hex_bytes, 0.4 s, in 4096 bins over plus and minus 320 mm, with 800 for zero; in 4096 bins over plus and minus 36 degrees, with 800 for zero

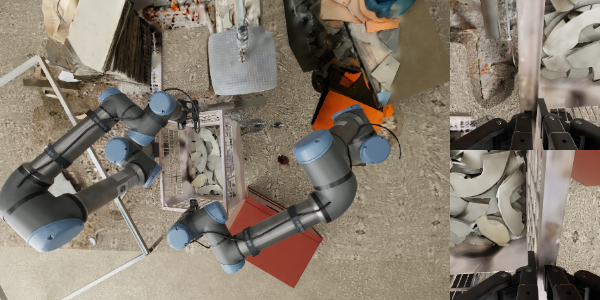R -197 960 -268, -1 100 0, 3 0 -100, 8. L -256 974 152, -1 100 0, 2 0 -100, 8. Camera 1437, -7 100 0, 100 7 0

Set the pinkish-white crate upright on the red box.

8047F783E800800800FFD7FF7FB8227FE7FF7FDFFD
